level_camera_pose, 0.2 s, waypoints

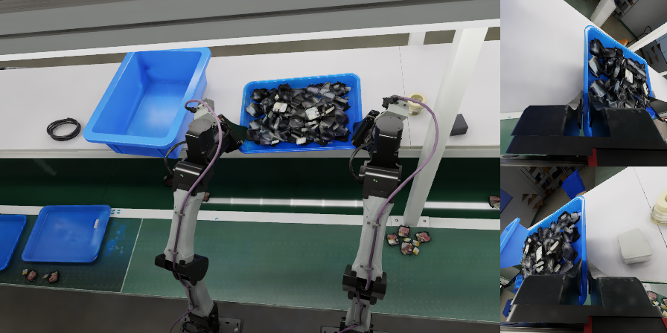R 135 858 691, -8 21 97, 87 50 -4, 8. L -184 867 732, 37 27 89, 82 -55 -17, 9. Camera 1340, -15 81 56, 98 18 0
R534715423492521597587550496008 L454717433537527589582445483009

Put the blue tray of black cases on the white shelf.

R535712431490514598587550501000 L455710443534513593582447477000
